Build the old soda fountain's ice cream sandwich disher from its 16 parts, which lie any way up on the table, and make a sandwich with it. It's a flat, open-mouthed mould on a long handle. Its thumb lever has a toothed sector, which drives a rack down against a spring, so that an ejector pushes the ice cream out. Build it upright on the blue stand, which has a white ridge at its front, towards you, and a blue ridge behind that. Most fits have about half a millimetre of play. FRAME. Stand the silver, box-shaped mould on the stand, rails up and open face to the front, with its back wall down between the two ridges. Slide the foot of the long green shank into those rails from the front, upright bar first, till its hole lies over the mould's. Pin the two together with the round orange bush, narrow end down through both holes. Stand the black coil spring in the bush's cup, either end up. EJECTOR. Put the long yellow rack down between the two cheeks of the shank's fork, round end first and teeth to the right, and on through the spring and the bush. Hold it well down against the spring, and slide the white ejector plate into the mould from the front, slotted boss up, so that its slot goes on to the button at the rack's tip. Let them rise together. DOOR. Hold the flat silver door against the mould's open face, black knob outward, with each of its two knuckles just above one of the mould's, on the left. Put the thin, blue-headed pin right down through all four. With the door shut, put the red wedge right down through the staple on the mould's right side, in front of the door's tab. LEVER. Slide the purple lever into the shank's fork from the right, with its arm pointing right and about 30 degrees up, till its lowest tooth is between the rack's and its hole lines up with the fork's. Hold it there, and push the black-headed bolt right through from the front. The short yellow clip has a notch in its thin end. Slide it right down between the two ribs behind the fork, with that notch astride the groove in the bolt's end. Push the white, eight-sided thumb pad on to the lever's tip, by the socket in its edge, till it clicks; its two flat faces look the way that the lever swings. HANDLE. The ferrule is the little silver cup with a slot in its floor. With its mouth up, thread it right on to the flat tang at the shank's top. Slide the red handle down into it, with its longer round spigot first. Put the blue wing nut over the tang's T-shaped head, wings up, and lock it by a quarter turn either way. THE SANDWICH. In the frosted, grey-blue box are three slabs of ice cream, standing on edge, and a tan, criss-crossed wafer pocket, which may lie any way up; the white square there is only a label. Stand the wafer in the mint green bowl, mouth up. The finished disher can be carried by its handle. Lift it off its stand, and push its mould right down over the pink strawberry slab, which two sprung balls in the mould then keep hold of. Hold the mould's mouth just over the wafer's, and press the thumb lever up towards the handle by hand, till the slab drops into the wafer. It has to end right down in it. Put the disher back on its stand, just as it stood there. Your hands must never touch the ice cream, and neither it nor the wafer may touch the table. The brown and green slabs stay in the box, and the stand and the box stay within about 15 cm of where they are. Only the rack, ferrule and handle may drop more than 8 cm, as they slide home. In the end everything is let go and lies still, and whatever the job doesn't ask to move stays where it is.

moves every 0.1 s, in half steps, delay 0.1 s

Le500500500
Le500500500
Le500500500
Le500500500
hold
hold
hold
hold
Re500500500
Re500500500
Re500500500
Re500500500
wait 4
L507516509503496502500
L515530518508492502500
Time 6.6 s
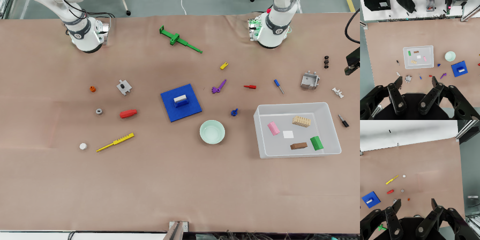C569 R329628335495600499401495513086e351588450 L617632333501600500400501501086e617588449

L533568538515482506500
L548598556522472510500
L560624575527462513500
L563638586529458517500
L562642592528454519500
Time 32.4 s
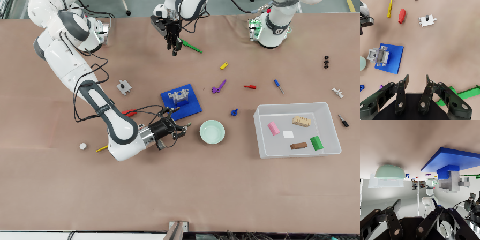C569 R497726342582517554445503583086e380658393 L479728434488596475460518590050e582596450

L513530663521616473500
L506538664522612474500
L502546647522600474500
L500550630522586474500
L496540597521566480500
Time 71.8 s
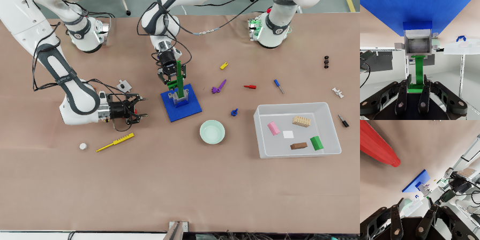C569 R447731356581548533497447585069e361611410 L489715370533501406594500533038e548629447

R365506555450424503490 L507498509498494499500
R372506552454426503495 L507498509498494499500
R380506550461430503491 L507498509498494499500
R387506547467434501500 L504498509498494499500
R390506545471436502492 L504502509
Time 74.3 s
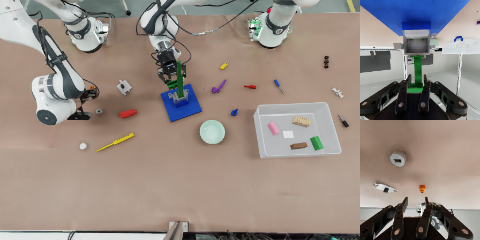C569 R373739384503571571400504500050e355604417 L489715371536500407593500536038e547630448

R469488498499492509500
R469488498499494509500
R469490498500494507500
R476490497500496507500
R479492499499496506500
R482494499499494506500
R482494499499494506500
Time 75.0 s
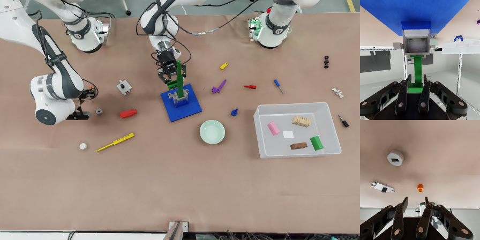C569 R372738384501571571400503499050e355604418 L489715371536500407593499536038e547630448

R482494499500496504500
R483494497500496504500
R483494497500496504500
R483494497500496504500
R483494497500496504500
R483494497500496504500
R487494499500496504500
R492496498
R497498498
hold
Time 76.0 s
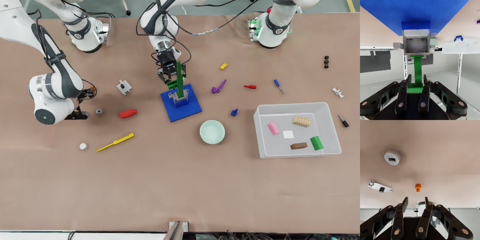C569 R370737384499571571400501498050e355603418 L489715371536500407593499536038e547630448

hold
hold
hold
hold
hold
hold
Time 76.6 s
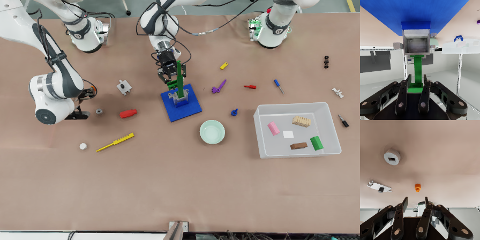C569 R369738384498571571400501497050e355603418 L489715371536500407593499536038e547630448

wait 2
R501506503500500500507
R500512507500500500507
R499530521500500500507
R498546531
R498560538
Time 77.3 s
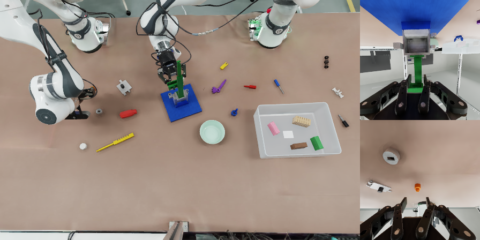C569 R369738385498570571400500497057e355603418 L489715371536500407593499536038e547630448

R500570539
R500568532
R501564526
R503554515
R502548508
